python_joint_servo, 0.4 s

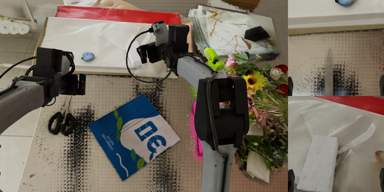R joints 8 133 100 -1 -19 -10, 620 -90 109, 74 43 -52, 48 -87 -4, 98. L joints -5 100 61 -11 -1 -2, 448 196 91, 64 -3 -77, -4 -100 0, 98. Camera 10 -3 714, 53 -9 -84, -1 -100 9
right.servo_j([0.137, 2.320, 1.748, -0.012, -0.335, -0.171])
right.gripper.move(0.098)
left.servo_j([-0.089, 1.753, 1.059, -0.183, -0.026, -0.036])
left.gripper.move(0.098)

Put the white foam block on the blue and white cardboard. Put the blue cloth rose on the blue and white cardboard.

right.servo_j([0.206, 2.300, 1.798, -0.128, -0.182, -0.110])
left.servo_j([-0.100, 1.974, 1.327, -0.126, -0.006, -0.013])
